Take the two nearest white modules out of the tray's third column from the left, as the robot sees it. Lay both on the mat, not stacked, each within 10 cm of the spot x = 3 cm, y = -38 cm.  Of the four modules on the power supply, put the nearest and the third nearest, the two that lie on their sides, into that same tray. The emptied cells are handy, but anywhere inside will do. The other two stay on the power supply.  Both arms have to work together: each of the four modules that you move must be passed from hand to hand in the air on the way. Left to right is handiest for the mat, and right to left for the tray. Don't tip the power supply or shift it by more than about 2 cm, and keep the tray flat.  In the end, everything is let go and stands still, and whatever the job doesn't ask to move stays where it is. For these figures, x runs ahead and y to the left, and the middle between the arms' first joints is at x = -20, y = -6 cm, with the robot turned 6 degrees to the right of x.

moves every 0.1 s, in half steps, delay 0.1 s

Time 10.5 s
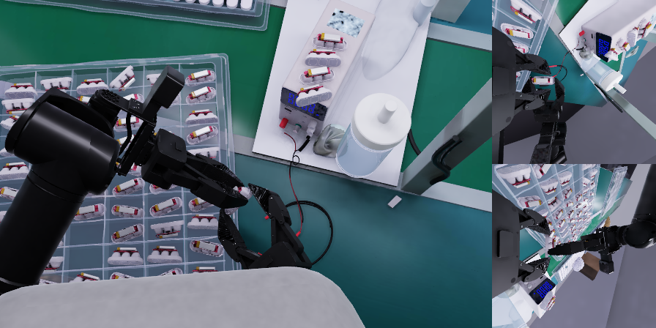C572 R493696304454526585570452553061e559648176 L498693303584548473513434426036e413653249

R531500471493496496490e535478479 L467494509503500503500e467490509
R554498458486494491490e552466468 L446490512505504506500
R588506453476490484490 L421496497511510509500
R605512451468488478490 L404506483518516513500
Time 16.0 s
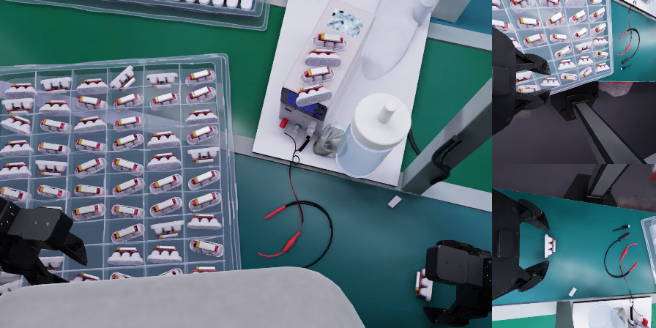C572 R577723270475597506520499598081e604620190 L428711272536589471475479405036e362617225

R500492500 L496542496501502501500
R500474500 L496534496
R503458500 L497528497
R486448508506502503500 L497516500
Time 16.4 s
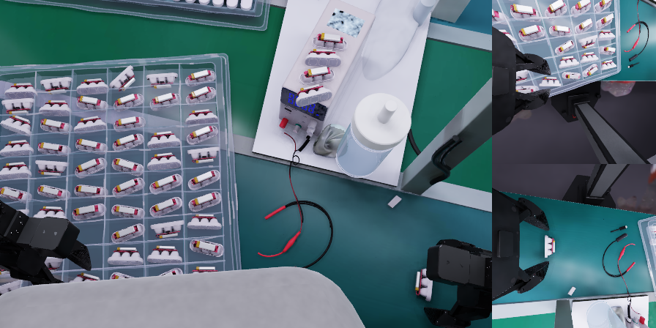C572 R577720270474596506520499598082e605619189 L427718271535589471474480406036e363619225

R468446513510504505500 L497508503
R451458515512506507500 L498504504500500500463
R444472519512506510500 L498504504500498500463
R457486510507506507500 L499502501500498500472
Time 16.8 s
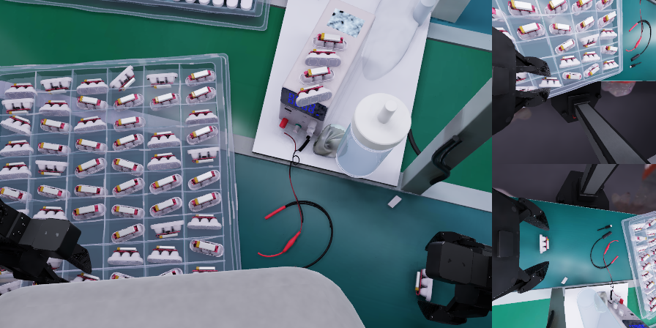C572 R570711273471595514523493597082e605616186 L427719271535589471475479406027e363620225

R479492506503504503500 L499502501501500501475
R490498501 L499502501501500501475
R496498501 L499502501500500500475
hold
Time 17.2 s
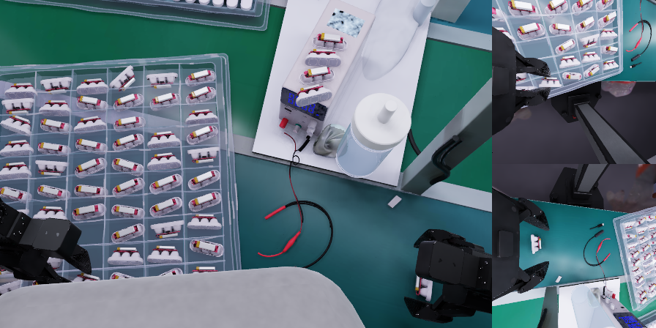C572 R566710274469594516526492596082e604618185 L427719271535589471475479405025e363620225

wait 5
R494500500501500501500 L499498501
R489498502503500503500 L499494501
R464492512508504506500 L500474506
R443486521514506509500 L501456510
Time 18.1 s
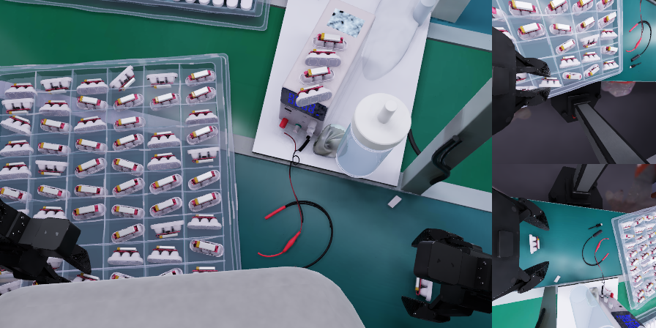C572 R564709275468593518527490596082e603619184 L427718271535589471475479405025e363620225

R413482524518510516500 L509444519504496499490
R397478528521512519500 L518440522503492497490
R389476530522512518500 L546450531503480492490
R387474532522512518500 L569462545503468486490
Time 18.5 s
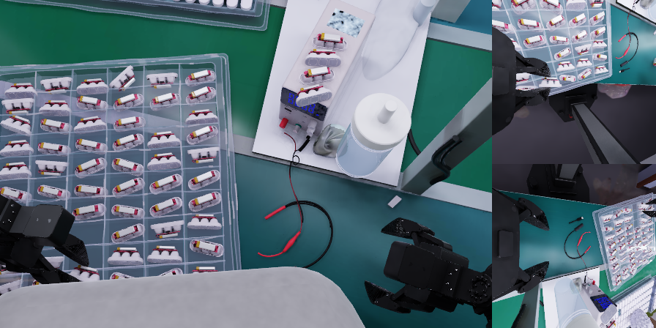C572 R547705281461586534535480591082e596626181 L430708274538589474480480404025e363619225

R383474533522510521500 L594474551505458482490
R384474534523512522500 L606480555505452479490
R386474533523512519500e426548482 L614480552504450477490
R384472531523512519500 L614478555504448477490
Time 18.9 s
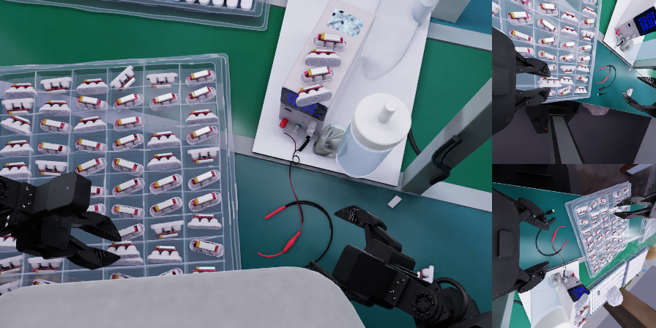C572 R525700289455573551546471584082e585635177 L447704284553584490509483402025e371631221

R383472533522510521500 L614478555504450477490
R389476530522510521500 L614478555504450477490
R406482525518510516500 L611478555504450477490
R422488519512508513500 L613476553505450476490
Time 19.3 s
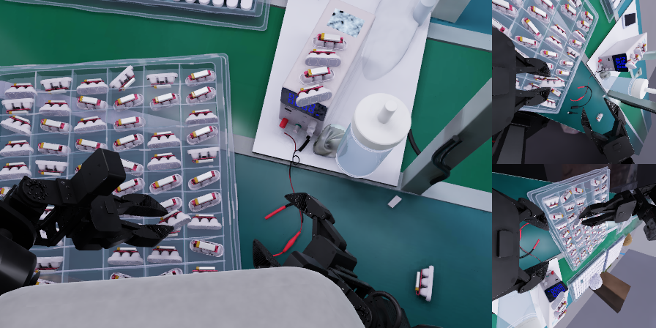C572 R504694296451557566557464574082e571643175 L469702296564576514542481411025e391646216

R451490513508504509500 L598480546503456480490
R474496505504502504500 L586482537502462482490
R491502503 L556488525502476487490
R494502500 L531494510499488493490
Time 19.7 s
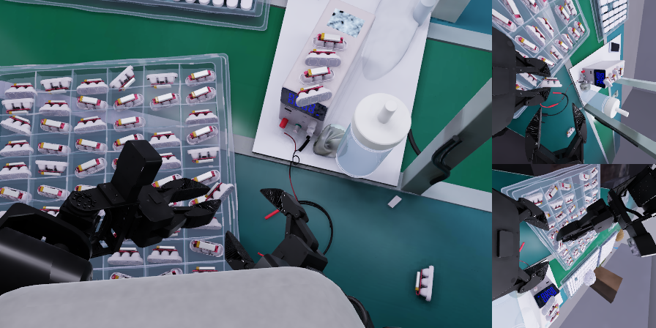C572 R495692298451551570562464570082e565646175 L487698305565567535563477426025e413654210

L507500504500494500490
Le491500503
Le487498504
L496500501
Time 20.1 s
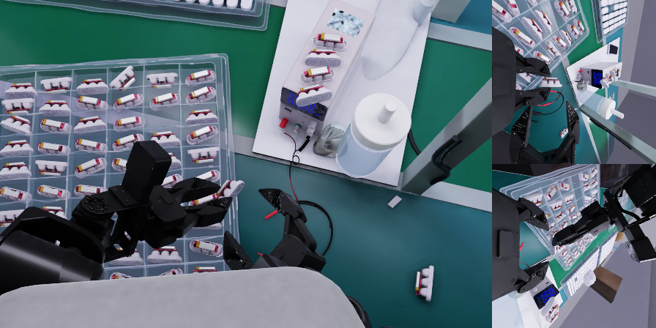C572 R495692298451551570562464570082e564646176 L489698305565566538566476429025e417655208

L497498503
L497498503
L497498503
L497498503
L497498503
L497498503
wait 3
R499502501
R497504506
R490512515
R485520525
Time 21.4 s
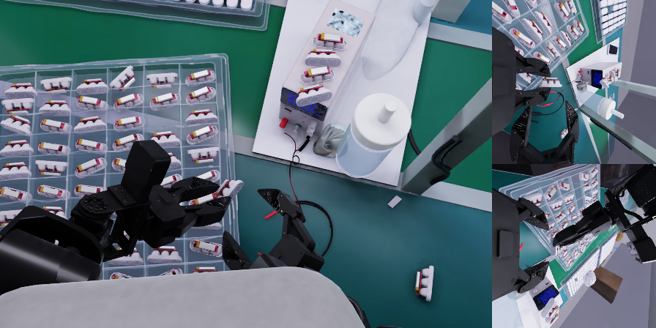C572 R494693299451551570562464570082e563647176 L489698305565566538566476429025e416655209

R481524532503500500500
R479524533
R482520528
R486512524
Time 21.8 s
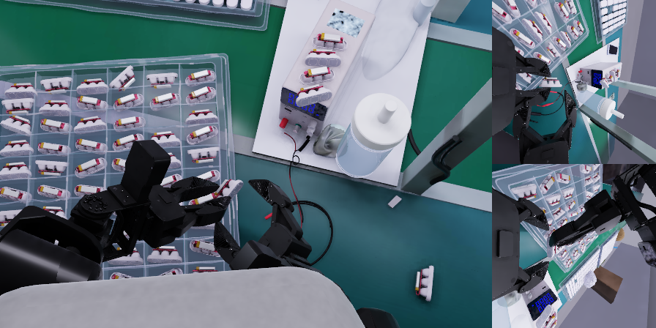C572 R491698304451551571562463569082e560650181 L489698305565566538566476429025e416655209

R494506514
R498502507
R500500503500500500460
R498498504500500500460
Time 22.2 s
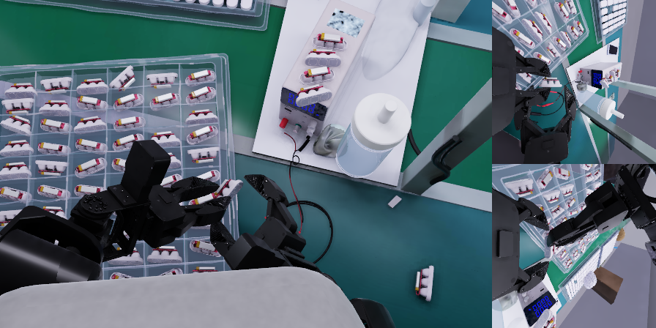C572 R489700306451551571562463569077e559651184 L489698305565566538566476429025e416655209

R500498503500500500460e510500507
R499500501500500500460e511500506
R500500500500500500460
R500500500500500500460
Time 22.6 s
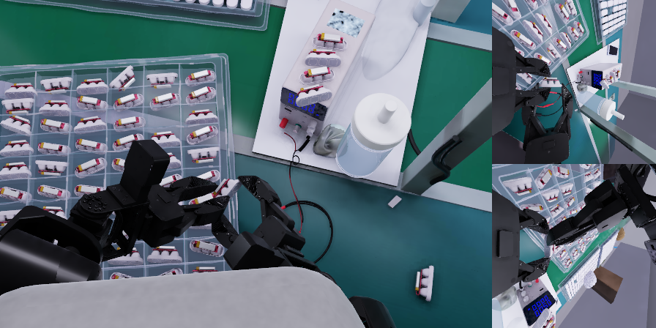C572 R489699307451550571562463569061e560651185 L488698306564566538566477429025e416655209

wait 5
L501500499499500499517
L500500497499500499517
L500498497499500499515
L496500501501500501507e480498508
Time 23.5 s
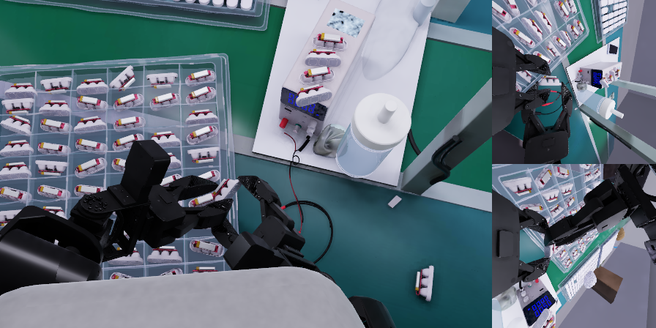C572 R489699307451550571562463569061e560651185 L489698305566566538566475429037e416655209

R507498496 L492500500e474496508
R509494492 L484498501
R533490474497498503490 L475486496499500501500
R554488461496498504490 L465478489496502501500
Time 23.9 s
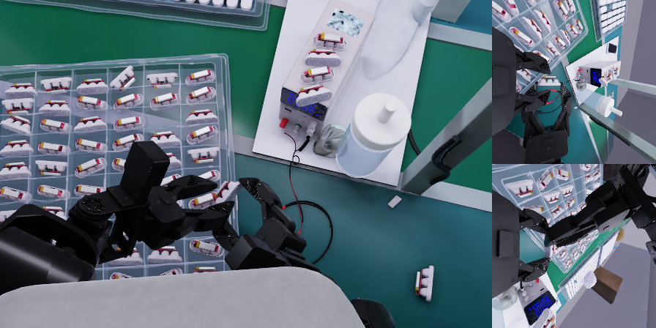C572 R490698304449550570562465570061e563649182 L489696304567565536564474428041e412654211

R589502452491496505490 L466472493490512498500
R609514447488494508490 L466474502485518495500
R626520450487494509490 L478474515479526492500e447496613
R628526449484492509490 L487482518472532491500e445486634
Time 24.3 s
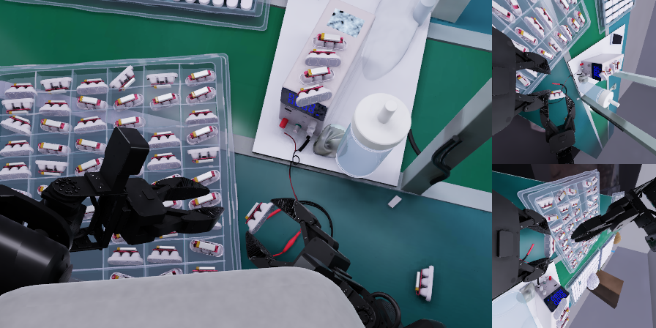C572 R505698295443551564560473575061e574642176 L487690300574564521553463424041e407654219

R630530449486492508490 L485488528478530494500
R630528449486492508490 L488492525480524494500
R629530448484494509490 L493498512486516497500
R630528449484494509490 L491502514493506501500
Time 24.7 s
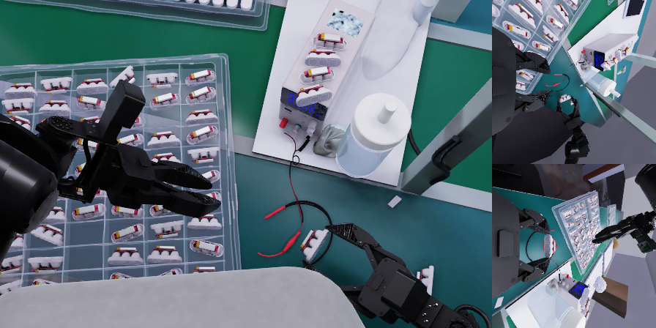C572 R528702284433551554556487582061e586631173 L486687302580560494534447422041e399651240

R619534452486494508490 L494502505
R613538457489494505490e509500513 L494504505
R589546472493496504490e495520518 L494504503
R573552487 L494504503
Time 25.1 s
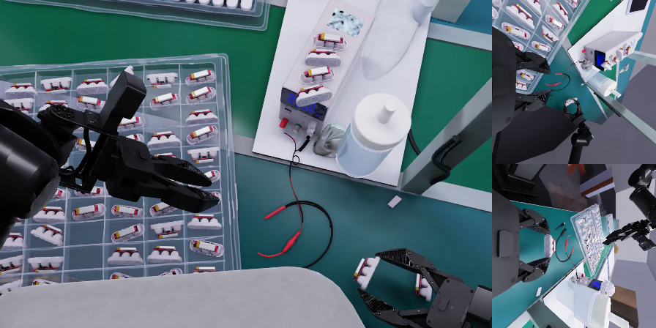C572 R552710273427551544551499586061e590629175 L486687303580560491532446423041e398650243

R543552493 L493504504
R526550495 L493504504
R511536500 L496504504
R504526502 L496504504e487492504
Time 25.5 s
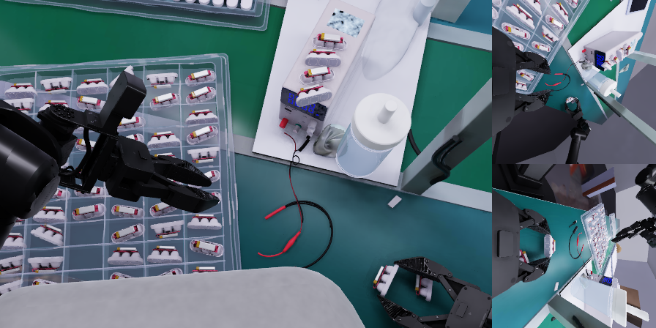C572 R558719272427551545552499586061e588634179 L486687303580560491532446423041e398650243

R499514501 L494504503e486492505
R499506501 L488504508
L493504507
L493504507
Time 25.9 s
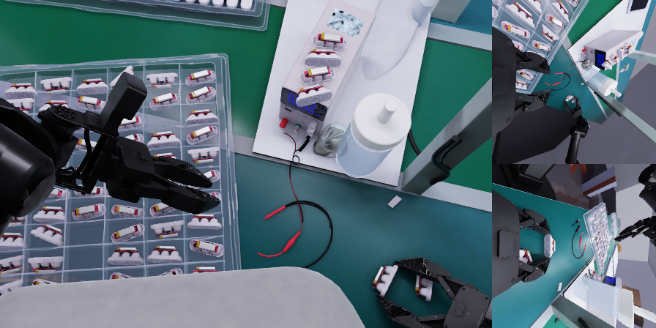C572 R559721272427552545552499585061e587635181 L486687302580559491532445423041e397649244

L493504507
L493504507
L493504507
L493504507
L493504507
L494502505
L496502504
hold
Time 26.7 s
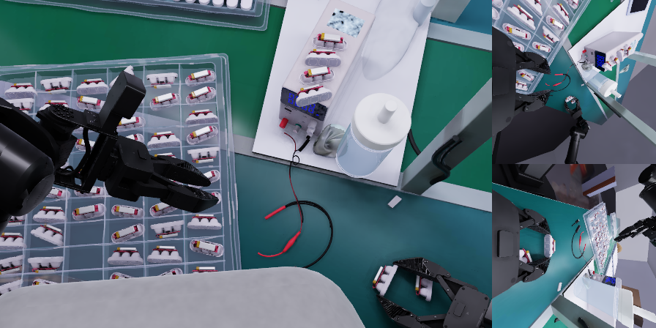C572 R559721272427551545552499585061e587636181 L485687303580560491533446423041e397649244

hold
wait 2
R501500499499500501514
R501500499499500501514
R501500499500500500512
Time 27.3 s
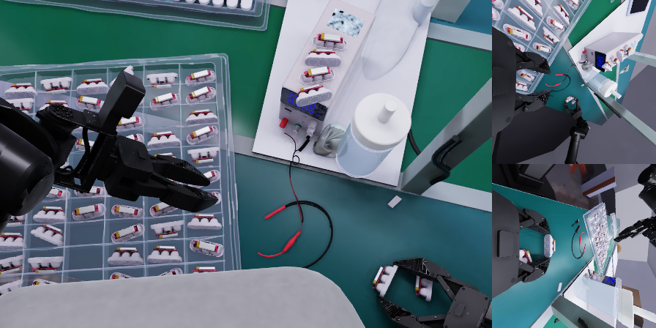C572 R559721272427551545552499586065e587636181 L485687303579560492533446423041e397649244

R501500499500500500506
R501496499
R501490499
R506466500499502499500
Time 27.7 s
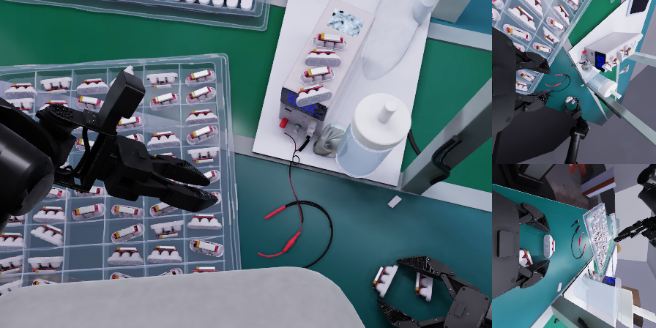C572 R558721272426551545552499586074e588635180 L485687303579560492533446423041e397649244

R511444500
R485430519495508494500
R458430537489514491500
R422422557489514491500
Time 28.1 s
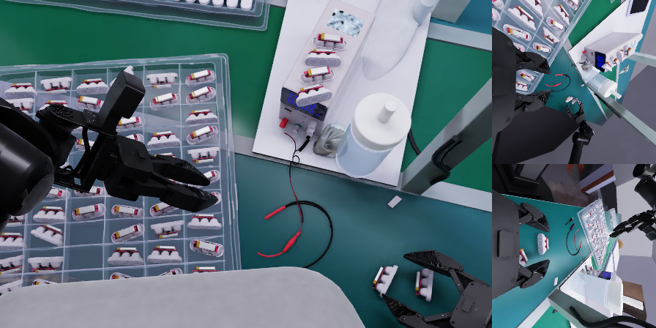C572 R558711275431555547557502582074e591628176 L485687303579560492533446423041e397649244

R409428569486516488500
R398424576488516487500e493526525
R394422580489516488500e483558555
R397422586490518490500
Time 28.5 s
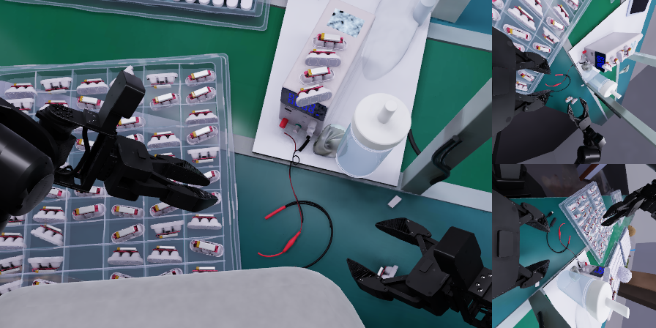C572 R539698289446569548570506571074e592630179 L485687303579560492533446423041e397649244

R432442559496510496500
R430440563495510494500
R434452578478518482500
R416418609484514482500
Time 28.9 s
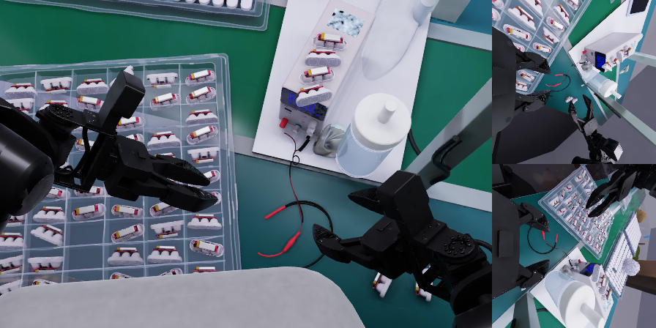C572 R529692299455577546578508562074e587640195 L485687303579560492533446423041e397649244

R439438587486510483500e514468728
R453450593468516469500e489426776
R446438618453520459500e469368824
R450422643444524451500e443316846
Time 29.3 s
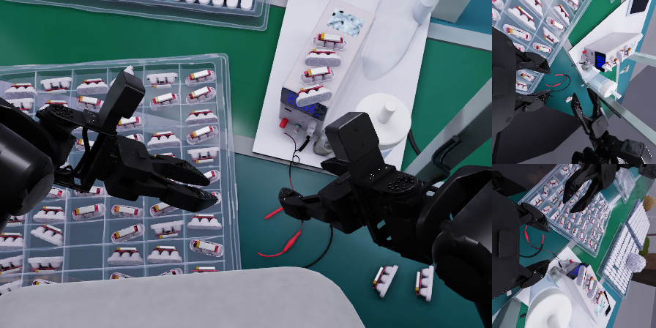C572 R518688310462582543582509556074e582643225 L485687303579560492533446423041e397649244

R469406666437530441500e405264852
R528412671437536436500e393246813
R586418671440540430500e376238763
R632428659454540433500e382258696
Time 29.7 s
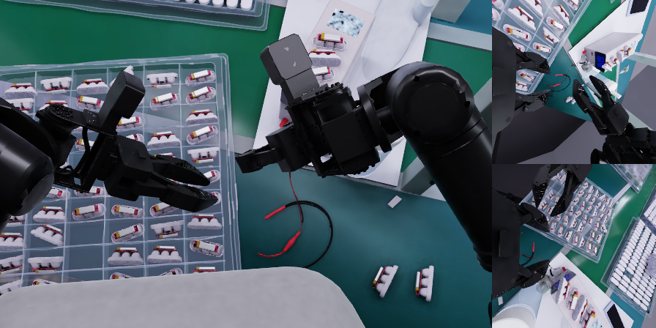C572 R505685323472593522585514550074e574627258 L485687303579560492533446423041e397649244

R648438638469538444500e382292635
R624448603484530460500e411346580
R580462562492520477500e442402540
R536484524499506490500
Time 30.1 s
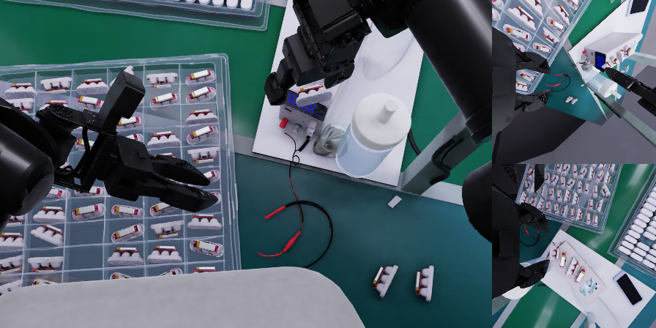C572 R523678342500600507594498533074e558599280 L485687303579560492533446423041e397649244

R508498500
R504500496
R503502497
R504504499
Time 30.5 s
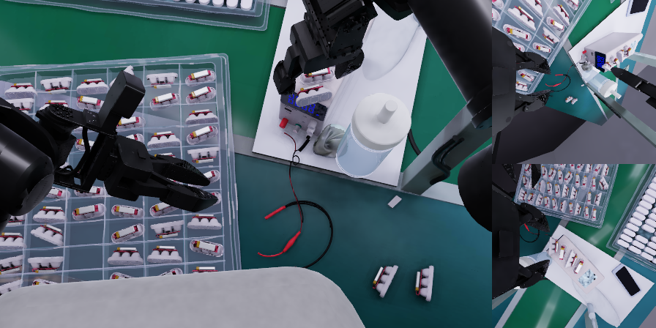C572 R525677344503600507594495532074e556595282 L485687303579560492533446423041e397649244

R503502497
hold
hold
R503504497
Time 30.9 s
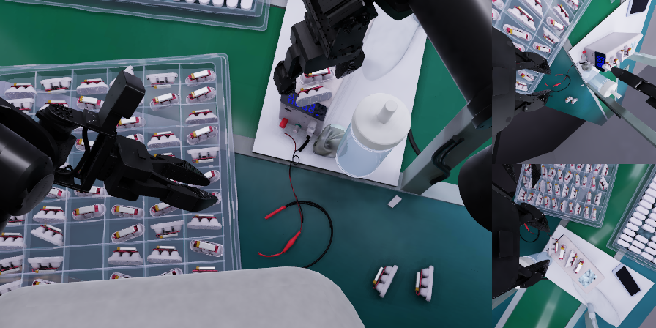C572 R525677344503600507595495532074e556595282 L485687303579560492533446423041e397649244

R503504497
hold
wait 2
R501504499
R501506499
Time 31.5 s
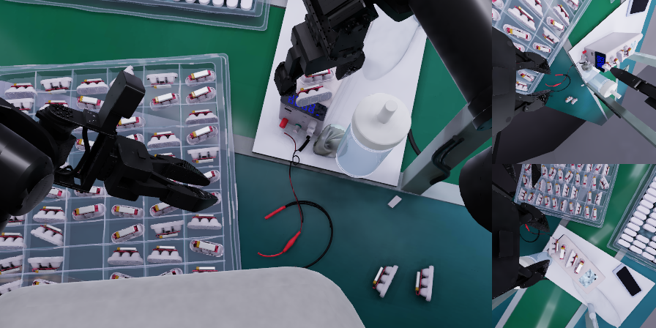C572 R525677344503600507594495532074e556595282 L485687303579560492533446423041e397649244

R504516496
R504526493e511496498
R504536493e510496499
R511538498
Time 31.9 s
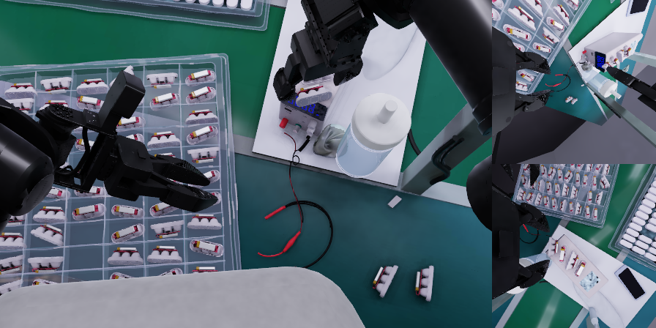C572 R525681343502600506595497532074e558596281 L485687303579560492533446423041e397649244

R507530499
R500524497
R496514498e493490504
R497508500e493484504
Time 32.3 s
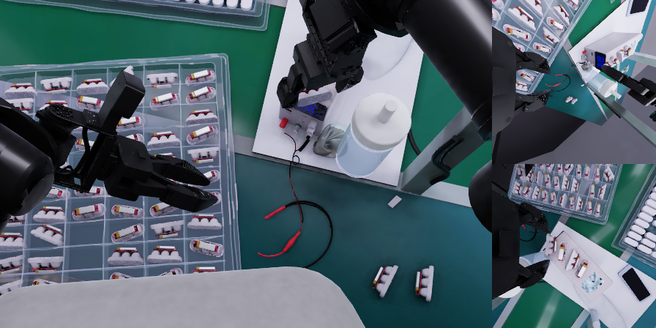C572 R526687343502600506595496532074e558597281 L485687303579560492533446423041e397649244

R506500503500498497477
R504500502500500497477
R500498500499500499481
R497500500500500500490
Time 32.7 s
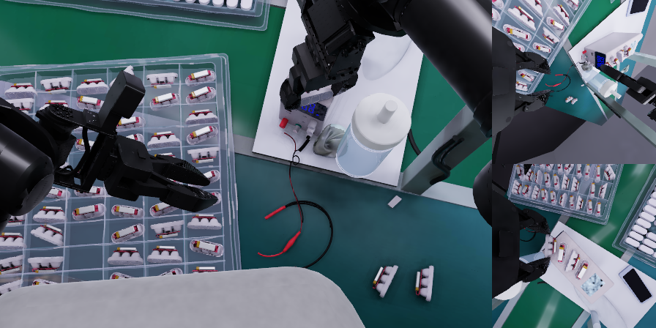C572 R527687343503600506595495532062e558595281 L485687303579560492533446423041e397649244

R499500501500498500490
R497500500500500500490
hold
hold
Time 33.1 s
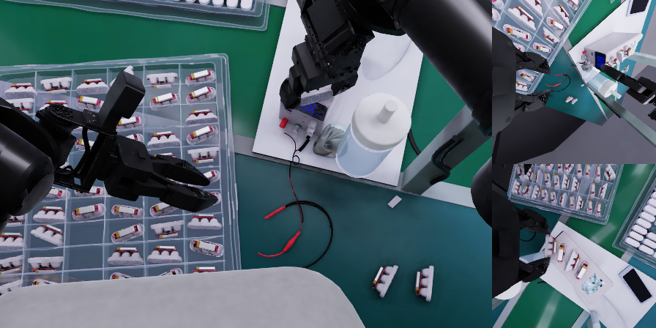C572 R527687343503600506594495532062e558595281 L485687303579560492533446423041e397649244

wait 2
R499496501
R499490501
R497472506
R498454510
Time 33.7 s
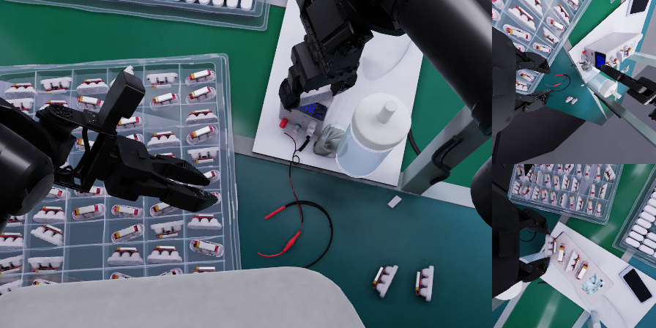C572 R526686342503600506595495532062e558594281 L485687303579560492533446423041e397649244

R488444508504498502490
R479444501507496502490e526466498
R451460477517492503490e574492480
R441476457528486501490 L501500499e487494501
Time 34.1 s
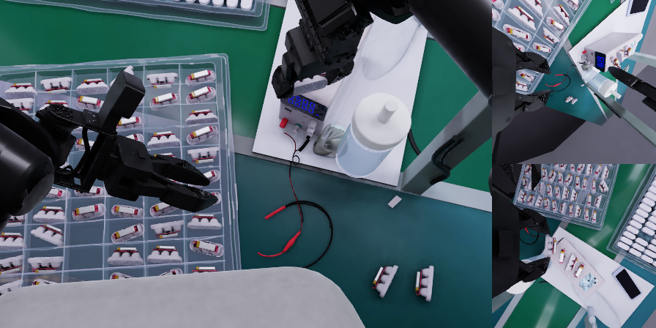C572 R522677343502599510594495533062e562591281 L485687303579560492533446423041e396649244

R422504428535478508490 L500500497e486492502
R421514424542476513490 L497500500503500500500
R439528423546474511490
R456536429549474512490
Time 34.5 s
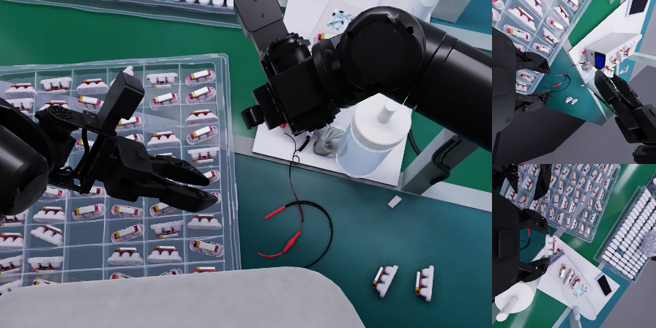C572 R509677333495592538590487542062e580600271 L485687303580560492533446422041e395648244

R463542428548474513490
R466546425546474511490
R467550424546474509490
R469552423546474509490e533570401 Le489492505
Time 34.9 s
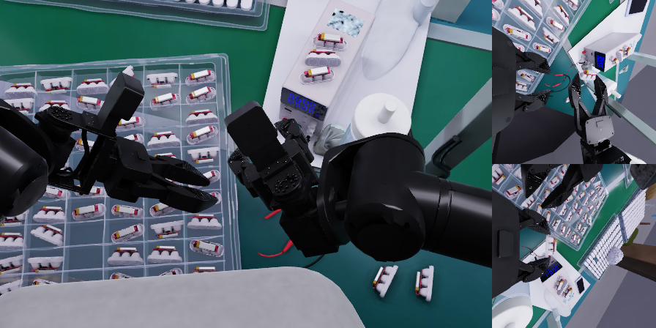C572 R502682324479570569583475550062e592614254 L485687303580560493533446422041e394648244

R472556420545474510490e525566400 L499500499e486492505
R473558421545476510490
R479560424539478507490
R485560434534480504490
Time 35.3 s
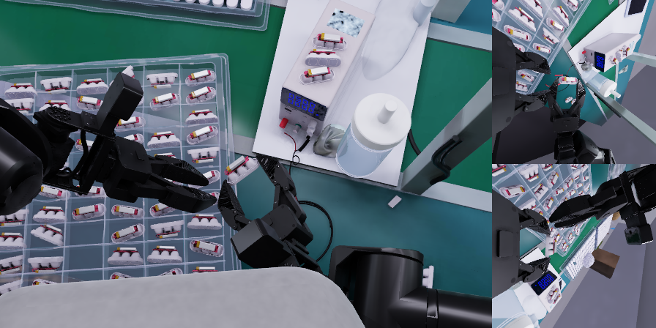C572 R494690310460535584576461552062e595626238 L485687303580560493533447422041e393647245

R493540463521488502490
R495528477510494499490
R497506494 Le491494505
R499504496e499506490 Le491494505
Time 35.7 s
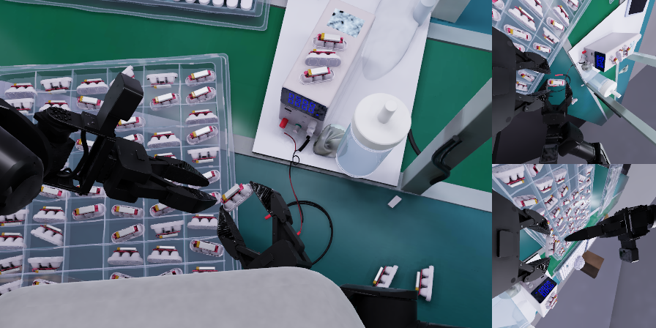C572 R493695305454526585573456552062e594631234 L485687303580560493533446422041e393647245

Re502504490
hold
R503500503
hold
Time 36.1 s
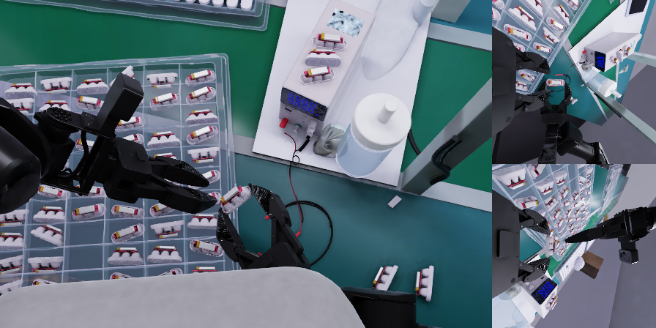C572 R493695305454525585573456552062e594631233 L485687303580560493533447422041e392646245

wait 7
L503502500
L506504500
L518512499
L531518498500500497500
L538522494500502494500
L538524494e511506503
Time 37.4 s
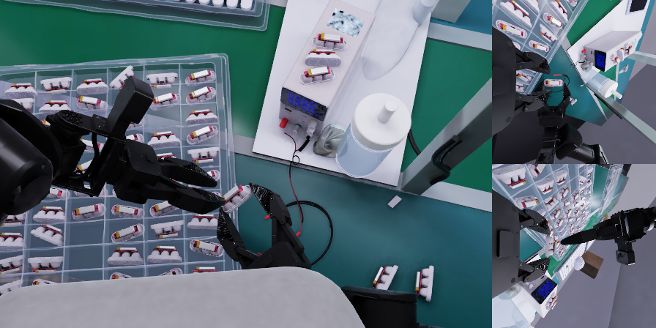C572 R493695305454525585573456552062e594631232 L489690303580559493533447422041e394647245

L531522493
L524516494
L514508498
L507502499
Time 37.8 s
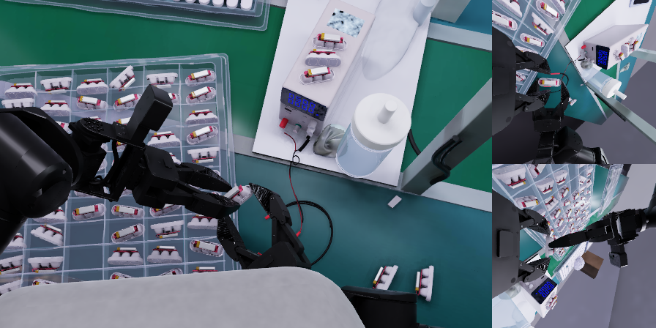C572 R493695305454525585573456552062e594631232 L494694302581559492532446422041e396648246

L504500502501500499460
L504502499500500500460
L503502497499500499467
L500502497499500499479
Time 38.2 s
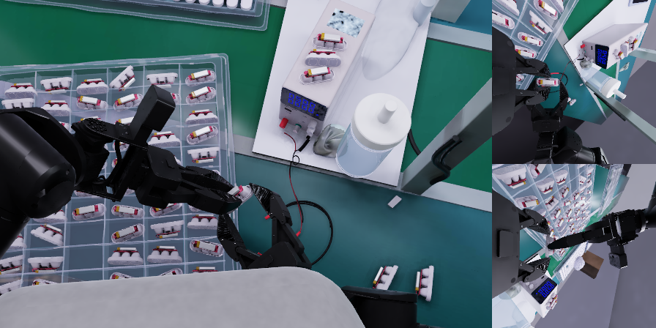C572 R493696305454526585573456552062e594631232 L495694302581558493531447421022e396648246

L500502497500500500479
L500500497500500500478
hold
R500498500500500500514
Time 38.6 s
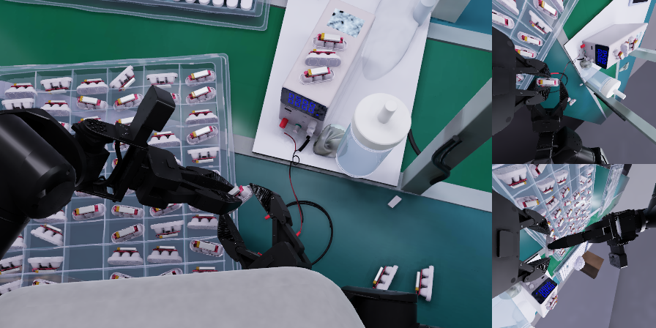C572 R493696305454526585573456552062e594631232 L495694302581558493531447421022e396648246

R500498500500500500514
R501498499500500500511
R501498499500500500505
L494496503
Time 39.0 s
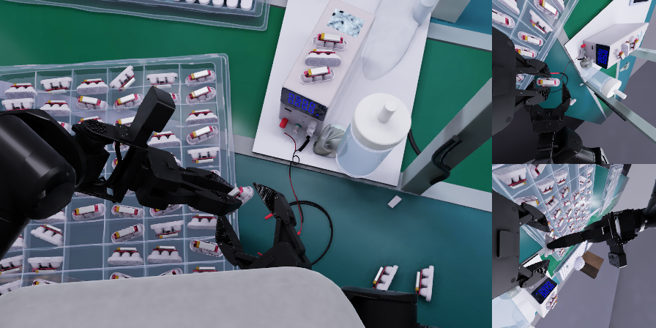C572 R493695305454526585573456552074e594631232 L495694302581558493531446422022e396648245

L490490504
R504498504497502500500 L459486503504504507490
R508496512496506501500 L432484501509508513490
R526486536486516502500 L396500494518514525490
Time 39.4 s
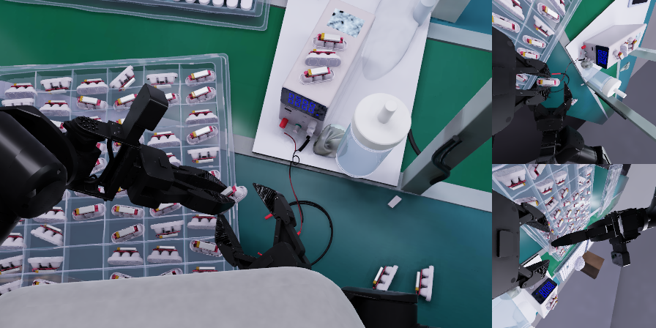C572 R493695305455526585574457552074e594631233 L490692302579560492531449420022e392646246

R535476552477524505500 L378516480523518530490e400428492
R544454574471532508500 L368528470524522535490
R551450581466538510500 L365534464524524538490
R554440590466540510500e498486527 L365534461524524538490
